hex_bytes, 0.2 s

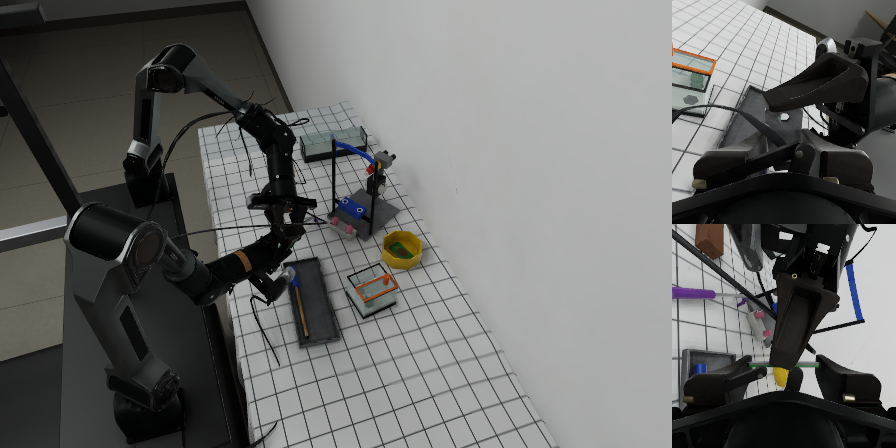R -88 712 636, 65 28 70, 43 -90 -3, 67. L -95 708 651, 15 47 -87, -85 -39 -36, 30. Camera 836, 0 72 69, 100 0 0

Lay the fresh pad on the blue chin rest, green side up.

800800800800800800B98800800800800800800962
